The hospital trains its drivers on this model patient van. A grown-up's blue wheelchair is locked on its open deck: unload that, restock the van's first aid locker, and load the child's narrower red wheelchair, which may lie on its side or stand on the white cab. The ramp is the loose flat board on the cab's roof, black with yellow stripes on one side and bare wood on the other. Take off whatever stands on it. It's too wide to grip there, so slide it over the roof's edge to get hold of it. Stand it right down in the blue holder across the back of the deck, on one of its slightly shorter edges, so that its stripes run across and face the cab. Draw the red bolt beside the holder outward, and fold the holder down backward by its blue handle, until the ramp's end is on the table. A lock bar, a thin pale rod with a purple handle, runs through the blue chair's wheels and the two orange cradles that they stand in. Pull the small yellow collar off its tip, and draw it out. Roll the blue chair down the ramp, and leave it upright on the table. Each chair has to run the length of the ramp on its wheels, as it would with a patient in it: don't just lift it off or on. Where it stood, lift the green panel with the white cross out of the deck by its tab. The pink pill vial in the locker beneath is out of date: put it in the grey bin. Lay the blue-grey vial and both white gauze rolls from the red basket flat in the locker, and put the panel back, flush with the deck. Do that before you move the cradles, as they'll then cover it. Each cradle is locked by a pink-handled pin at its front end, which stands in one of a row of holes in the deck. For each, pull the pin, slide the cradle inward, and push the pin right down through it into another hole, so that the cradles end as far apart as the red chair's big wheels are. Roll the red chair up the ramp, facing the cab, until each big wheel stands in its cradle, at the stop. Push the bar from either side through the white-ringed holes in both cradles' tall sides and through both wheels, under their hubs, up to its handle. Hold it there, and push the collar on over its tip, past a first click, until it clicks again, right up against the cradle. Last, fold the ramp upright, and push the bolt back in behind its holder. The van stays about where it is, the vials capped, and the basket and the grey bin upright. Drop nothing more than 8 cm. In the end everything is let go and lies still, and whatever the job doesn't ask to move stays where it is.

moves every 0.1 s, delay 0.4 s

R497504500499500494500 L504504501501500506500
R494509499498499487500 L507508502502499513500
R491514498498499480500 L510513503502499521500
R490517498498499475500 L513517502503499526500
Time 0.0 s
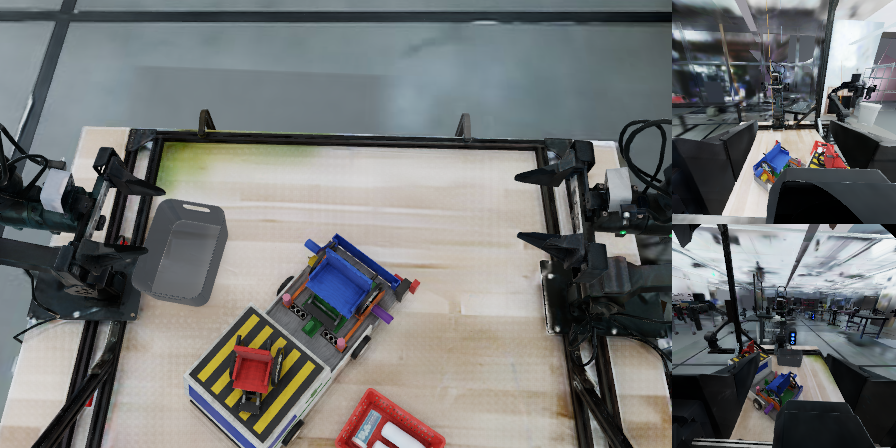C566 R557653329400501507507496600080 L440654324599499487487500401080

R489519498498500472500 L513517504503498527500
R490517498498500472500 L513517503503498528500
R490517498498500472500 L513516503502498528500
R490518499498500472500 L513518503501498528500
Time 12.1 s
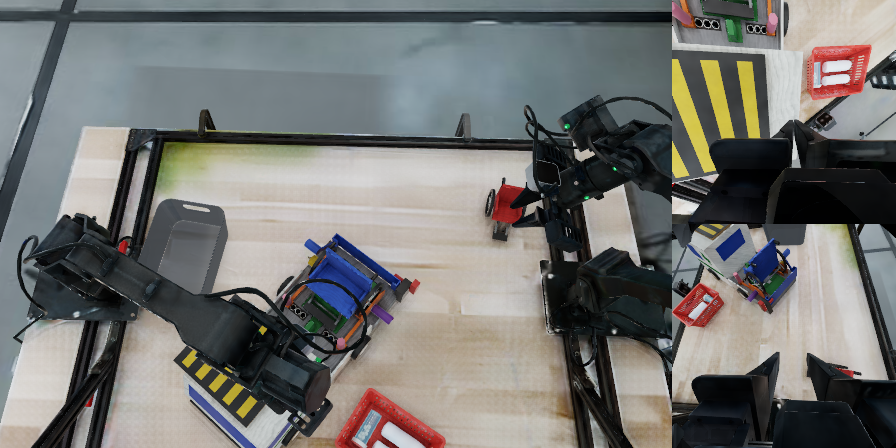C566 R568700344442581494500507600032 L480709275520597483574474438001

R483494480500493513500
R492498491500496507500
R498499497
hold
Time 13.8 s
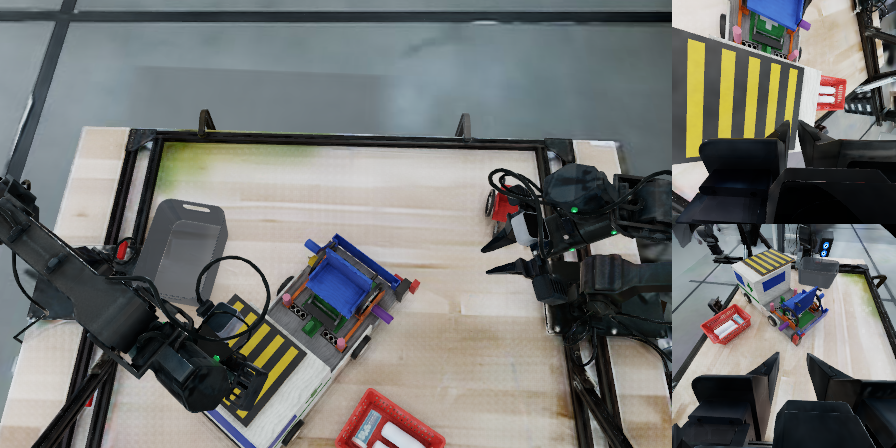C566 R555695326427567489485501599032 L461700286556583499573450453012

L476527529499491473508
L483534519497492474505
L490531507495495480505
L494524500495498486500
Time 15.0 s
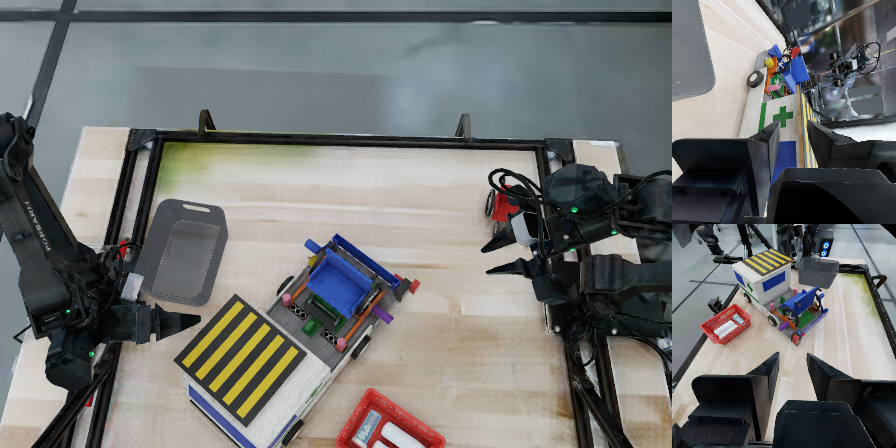C566 R555695326427567489485501599032 L441715308594530514533410472029

L523500500
L522501501
L520501501
L512494500
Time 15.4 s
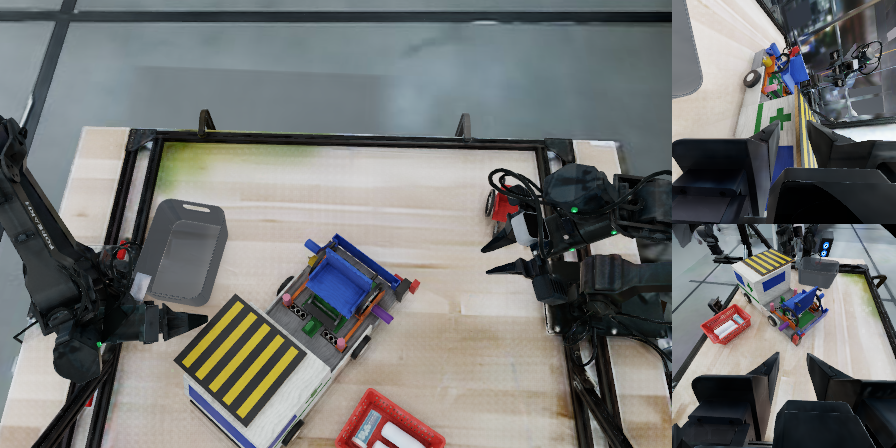C566 R555695326427567489485501599032 L446714308594530514533410472029

L504487499
L501484498500500500492
L501484498500500501492
L503482497499500500490
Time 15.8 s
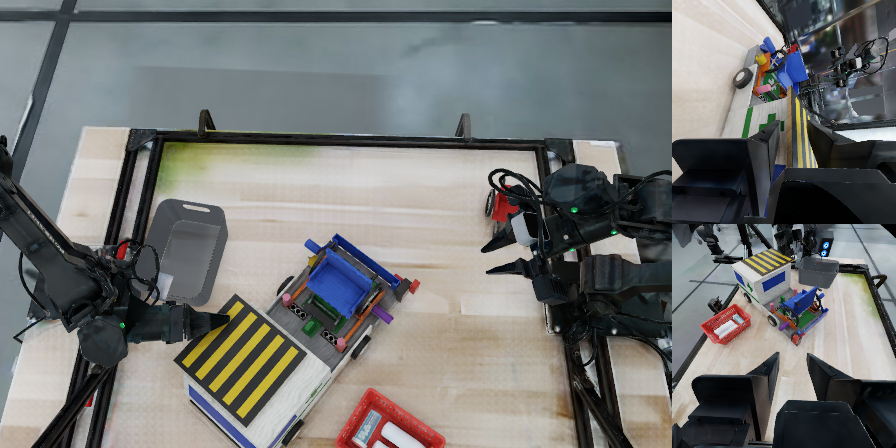C566 R555696326427567489485501599032 L454714308595529514532409472029

L503482498500500500494
L504483497500500500492
L504483497500500500495
L505484497500500500494
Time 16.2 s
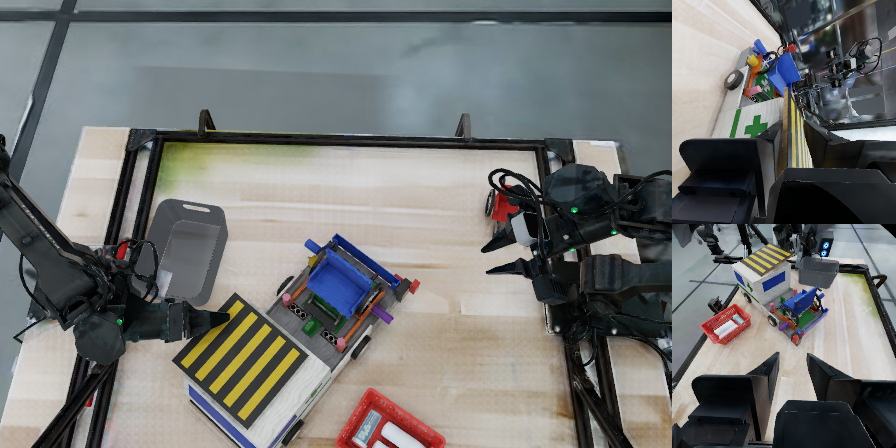C566 R555696326427567489485501599032 L454708307594531514534410472020

L505486496
L503491497500500499488
L501497499500500499490
L500500500500500500495
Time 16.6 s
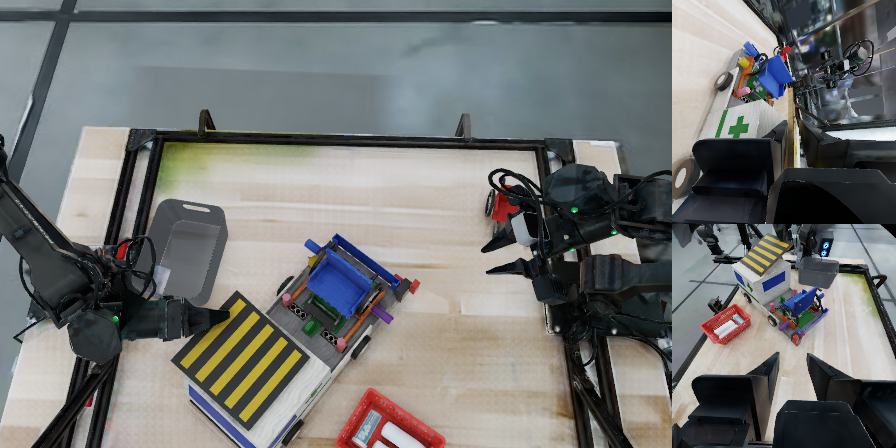C566 R555695326427567489485501599032 L456701306594531514534410472012

L500500500500500500495
L500500500500500500495
L500495500
L500488500
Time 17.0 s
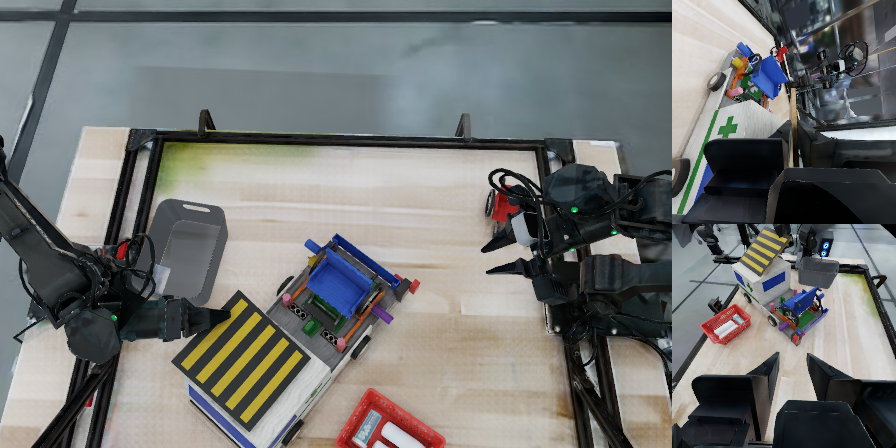C566 R555695326427567489485501599032 L457699305594530514533410472005

L500486500
L500486500
L500491500
L500496500
hold
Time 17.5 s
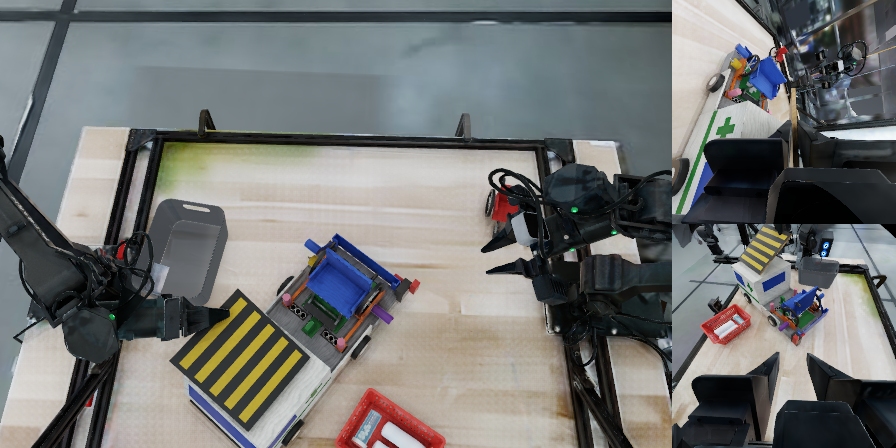C566 R555695326427567489485501599032 L457696305594530514533410472005

hold
R495505497499506497500 L505491500503503504495
R490511494498511493500 L511482498506506507495
R483519490498520490500 L519469500511511512495
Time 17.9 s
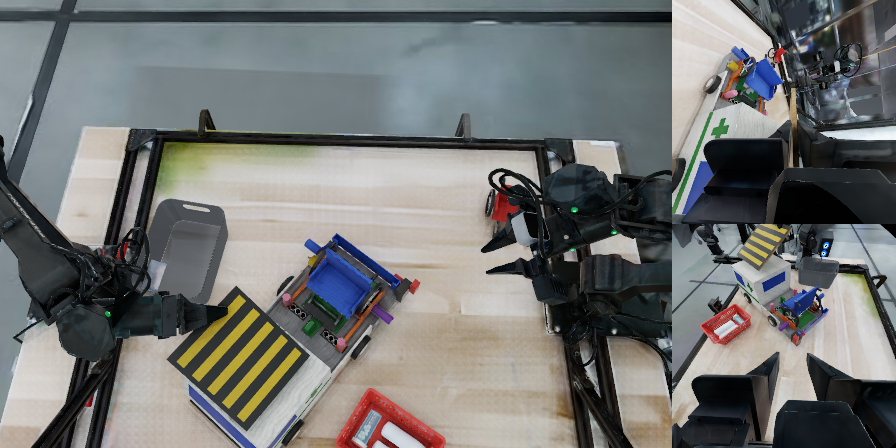C566 R555695326427567489485501599032 L457694305594530514533410472005

R478524488499525489500 L524463502516514515495
R475527485502528493500 L529460509520517515495
R474528485504530497500 L531461512521519515495
R473527485507528505500 L534465519521519513495
R473526486508526511500 L536469521521520512495
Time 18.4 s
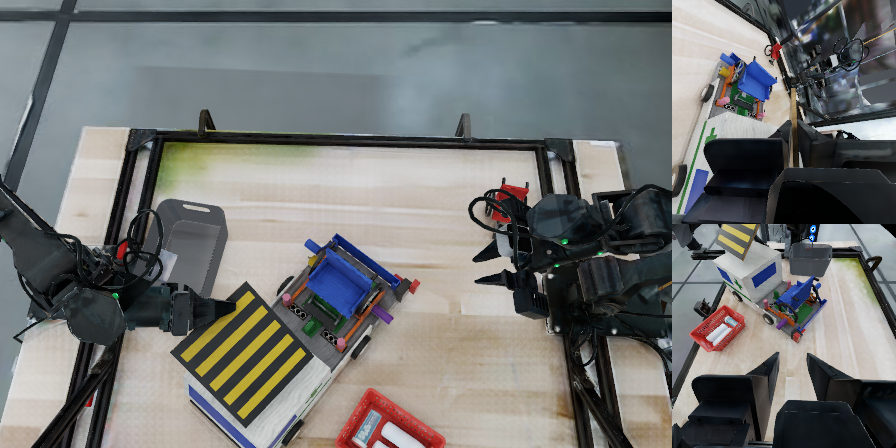C566 R549702322434575504510503599032 L464683305590543508541421455005

R475524486509520517500 L538476527521520509495
R477522487508517520500 L539480528520521507495
R483517490505511518500 L539486532518520504495
R488512493503507514500 L539489533517521502495
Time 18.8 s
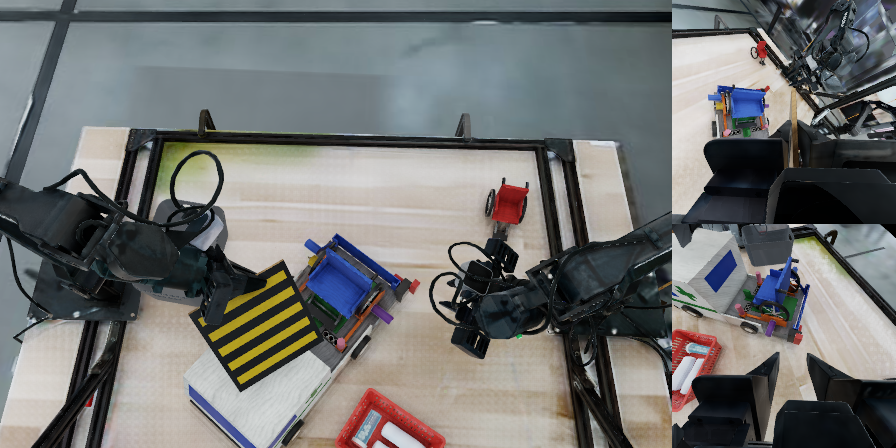C566 R539714317439571535545494589032 L478670311582557500537446424005

R494507497502503507500 L538494535516521500495
R498502499 L537497535515522499495
L537504537515523497495
L536509537516525496495
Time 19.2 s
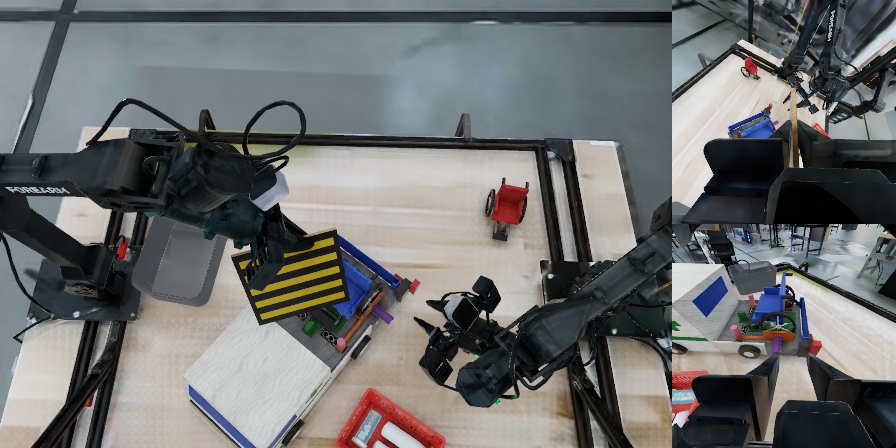C566 R532721313432552552560499580032 L494664323577563493516470406005

L532520529515529495495
L530527520513531496495
L520539502509530501495
L513544487506528504495
